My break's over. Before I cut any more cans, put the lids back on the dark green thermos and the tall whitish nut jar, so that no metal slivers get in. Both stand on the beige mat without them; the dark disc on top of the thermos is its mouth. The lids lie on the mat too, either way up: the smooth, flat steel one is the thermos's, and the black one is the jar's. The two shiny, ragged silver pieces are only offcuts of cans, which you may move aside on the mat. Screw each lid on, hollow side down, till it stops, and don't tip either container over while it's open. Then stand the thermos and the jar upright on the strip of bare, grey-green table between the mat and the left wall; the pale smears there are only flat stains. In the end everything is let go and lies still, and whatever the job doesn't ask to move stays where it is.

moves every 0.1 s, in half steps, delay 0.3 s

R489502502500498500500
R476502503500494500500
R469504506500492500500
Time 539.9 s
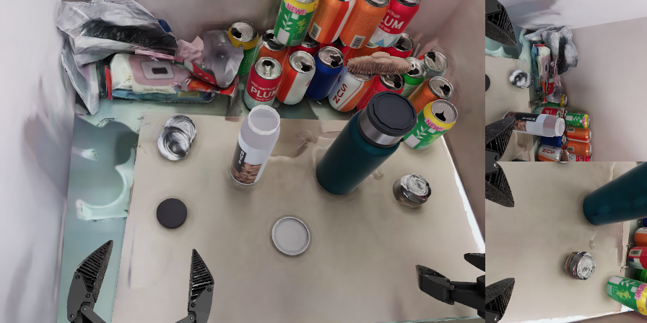C563 R603652285488584552598501522093e623597177 L487615282507527596600502492093e487562141

R471504507500492500500
R469504506500492500500
R469504506502492501500
R469504506502492501500e517504514
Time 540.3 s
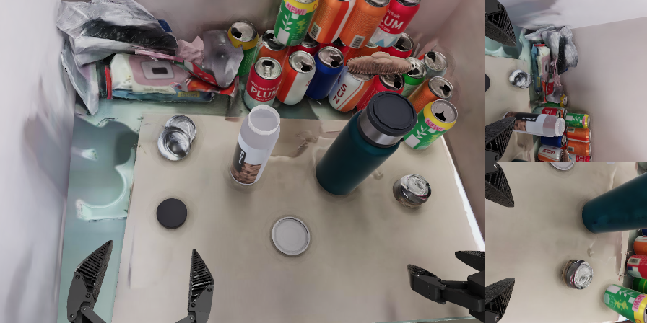C563 R599653285485584552597501525093e623597179 L487615282507527596600502492093e487562141

R477504506e517504517
R478502507501494498500
R474504506500492500500
R468504504500492500500
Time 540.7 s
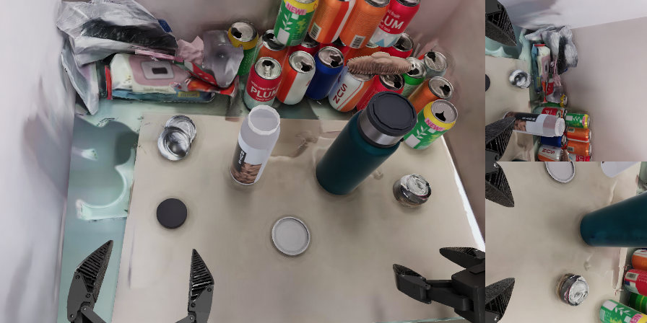C563 R593653286482584552595502530093e625599181 L487615282507527596600502492093e487562141

R469504506500492500500
R469504506500492500500
R471504507500492500500
R469504506500492500500
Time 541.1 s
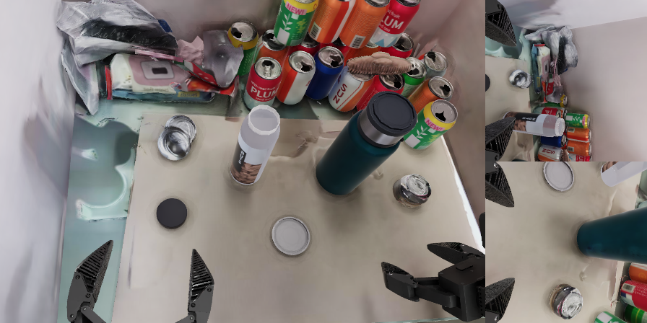C563 R588654288480584551594501534093e626600185 L487615282507527596600502492093e487562141

R475504505e516504519
R475504505500494500500e518504520
R480502508503494499500
R473502508503492499500
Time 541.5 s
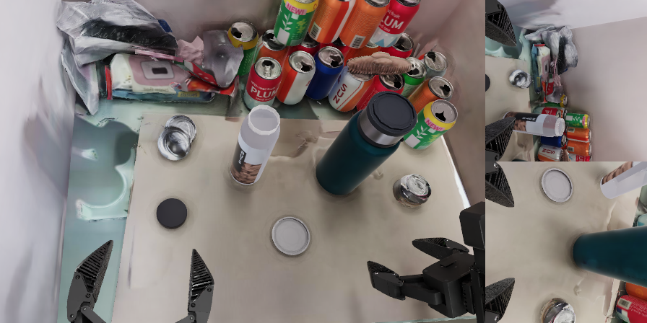C563 R581655288477584550592502539093e627602188 L487615282507527596600502492093e487562141

R469504506500492500500
R471504507500492500500
R471504507500494500500
R469504506500494500500
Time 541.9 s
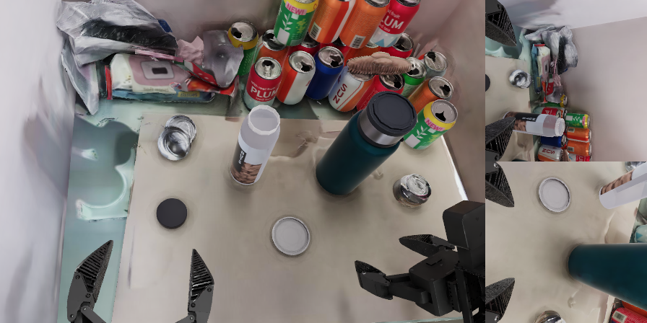C563 R576655289475583549590502543093e628603192 L487615282507527596600502492093e487562141

R474502506502494501500e512504525
R475502505502494501500e518502527
R478506507501492498500
R471504507501492498500
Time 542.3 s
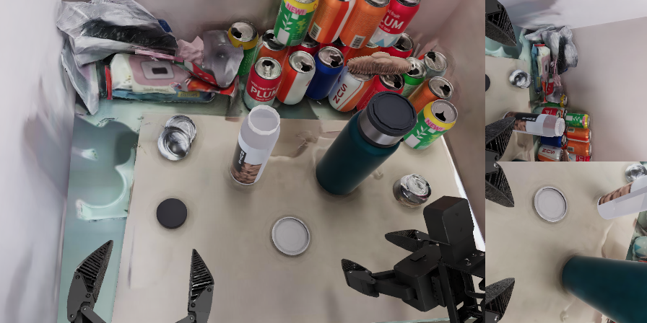C563 R570656290472583548588502547093e627605196 L487615282507527596600502492093e487562141

R469502506500492500500
R469504506500492500500
R468504507502492501500
R469504506502492501500
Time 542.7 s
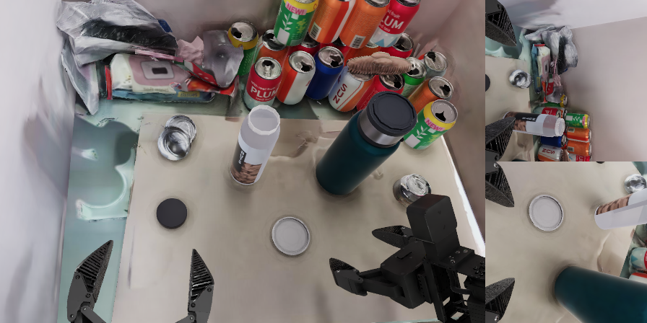C563 R565657291470583547586501552093e629605201 L487615282507527596600502492093e487562141

R475502505
R474502506500494500500e507504532
R472504505500494500500e508502537
R476504510501492498500
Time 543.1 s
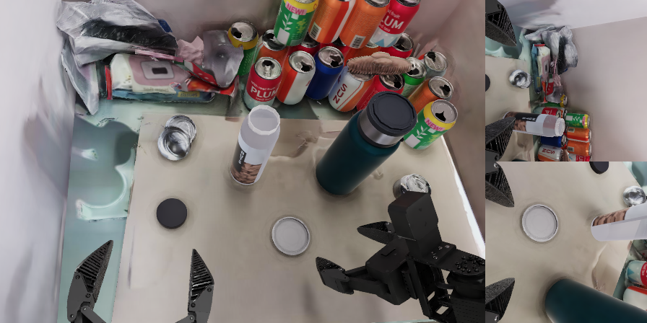C563 R559657292467582546583502556093e628607206 L487615282507527596600502492093e487562141

R471504507500492500500
R469502506500492500500
R468504504502492501500
R468504504502492501500e504500532
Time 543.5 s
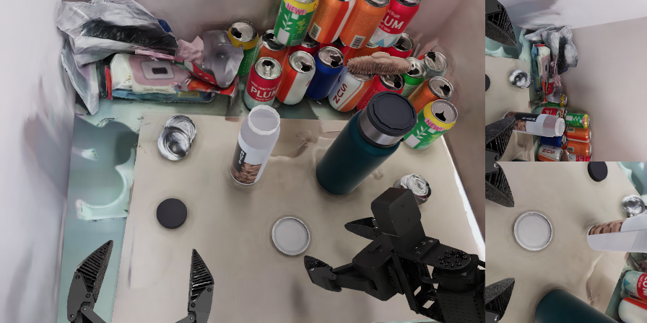C563 R554658293465582545580501560093e629607211 L487615282507527596600502492093e487562141

R475504505500494500500e506500533
R477502509501494498500
R474502509501494498500
R469502506502492501500
